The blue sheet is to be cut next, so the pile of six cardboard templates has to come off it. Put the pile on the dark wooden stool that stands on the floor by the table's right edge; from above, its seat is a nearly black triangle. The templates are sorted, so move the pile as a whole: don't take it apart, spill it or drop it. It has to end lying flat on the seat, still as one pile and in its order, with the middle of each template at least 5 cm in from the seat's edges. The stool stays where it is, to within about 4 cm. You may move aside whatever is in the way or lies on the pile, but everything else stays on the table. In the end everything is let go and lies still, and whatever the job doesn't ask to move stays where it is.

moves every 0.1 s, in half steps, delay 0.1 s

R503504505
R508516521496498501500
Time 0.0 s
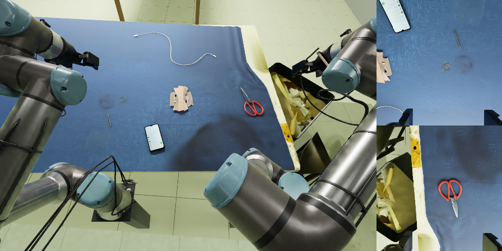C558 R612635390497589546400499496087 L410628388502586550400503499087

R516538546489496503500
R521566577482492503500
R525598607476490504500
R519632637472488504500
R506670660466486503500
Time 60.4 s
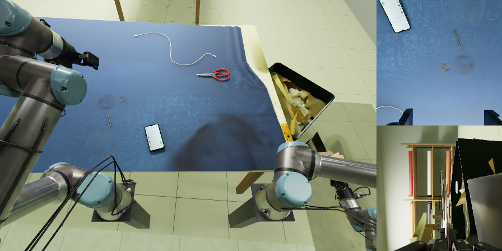C558 R719780353491500600499600500006 L410628388502586550400503499087

hold
hold
hold
hold
hold
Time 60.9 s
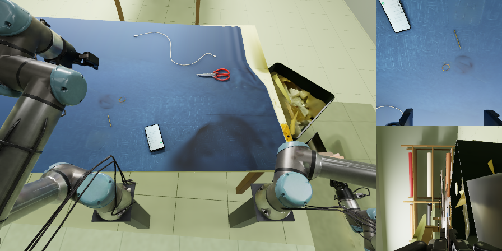C558 R719780352492500600499600500006 L410628388502586550400503499087

hold
R507536498
R512608495
R512646493
R508630494
R504594495
R501554498
R501528498
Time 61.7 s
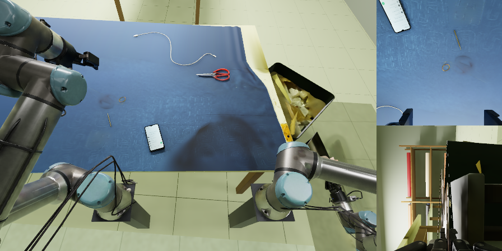C558 R720796352492500600499600500006 L410628388502586550400503499087

R501514498
R501506498
hold
hold
R500494500
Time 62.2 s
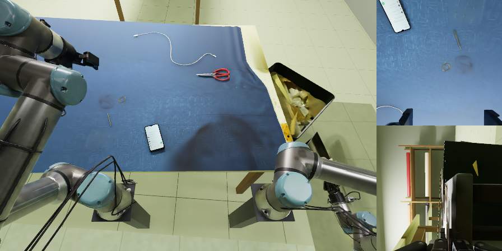C558 R720799352492500600499600500005 L410628388502586550400503499087

R500494500
R499494502
R500494500
R502496501
hold
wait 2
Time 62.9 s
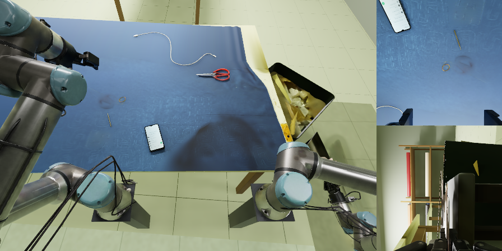C558 R720798352492500600499600500005 L410628388502586550400503499087

hold
R499506502
R499510504
R499514504
R498516506
R496518505
R498520506
R496516505500502500520
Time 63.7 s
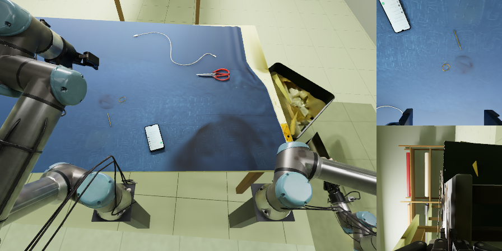C558 R721799352492500600500600500005 L410628388502586550400503499087

R497512503500502500520
R497508503500502500520
R497506503500500500520
R496504501500500500516
R496504501
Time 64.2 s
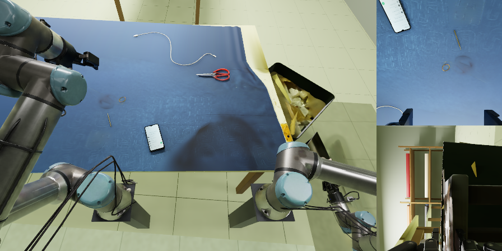C558 R721801352493500600500600500024 L410628388502586550400503499087

hold
hold
hold
hold
hold
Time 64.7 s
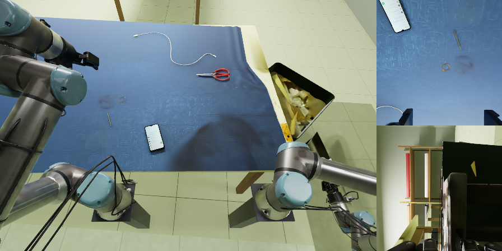C558 R720801353492500600500600500025 L410628388502586550400503499087

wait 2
R503498490
R504500480
R505500468
R505500460
R505500460
R504502457
R505502456
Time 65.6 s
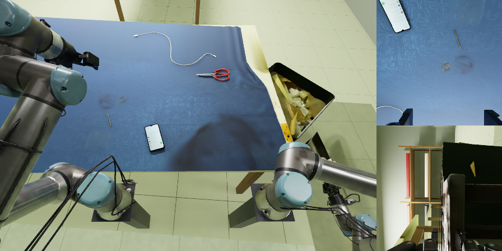C558 R720801348492500600500600500025 L410628388502586550400503499087

R504502457
R504502457
R503502459
R503502470500500500474
R502502480500500500474
